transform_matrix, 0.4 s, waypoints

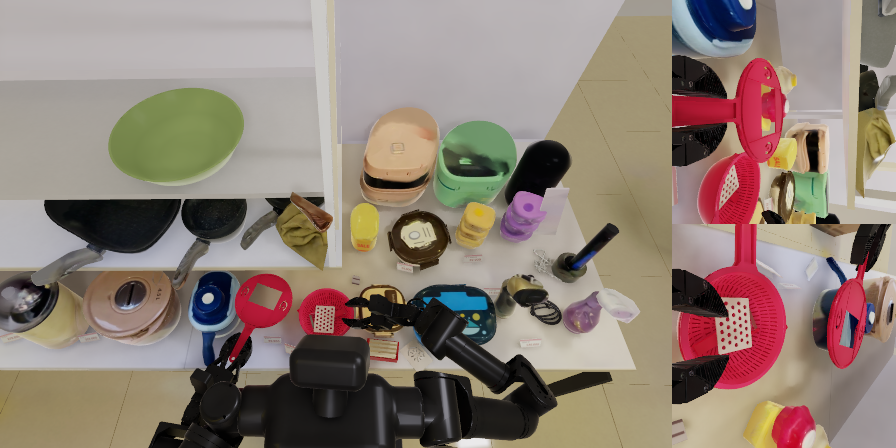R 327 -38 118, 24 79 -56, 97 -19 15, 40. L 224 274 159, 92 -34 -21, -35 -94 0, 26. Camera -126 -30 1321, 55 2 -83, 2 -100 -2
right matrix: -0.016 0.970 0.243 0.327 0.584 -0.189 0.789 -0.038 0.811 0.154 -0.564 0.118; gripper: 0.040
left matrix: 0.197 -0.350 0.916 0.224 -0.069 -0.937 -0.343 0.274 0.978 0.004 -0.208 0.159; gripper: 0.026

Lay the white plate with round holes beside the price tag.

right matrix: -0.304 0.942 0.140 0.326 0.708 0.125 0.695 -0.022 0.638 0.310 -0.705 0.118; gripper: 0.049
left matrix: 0.197 -0.350 0.916 0.225 -0.068 -0.937 -0.343 0.274 0.978 0.005 -0.209 0.159; gripper: 0.000
